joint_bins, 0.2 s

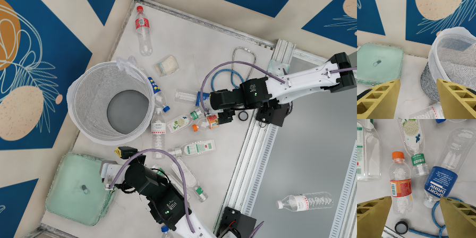R joints 30 71 53 -50 -1 -3, 234 -161 120, 30 19 -93, 55 -83 0, 78. L joints -25 102 100 -31 -20 -25, 491 140 306, 86 -2 -51, 8 -98 19, 60. Camera 325 17 985, 4 -10 -99, -94 -35 0

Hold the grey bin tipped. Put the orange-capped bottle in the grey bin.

135 133 132 120 127 130 203 125 140 147 119 127 123 155
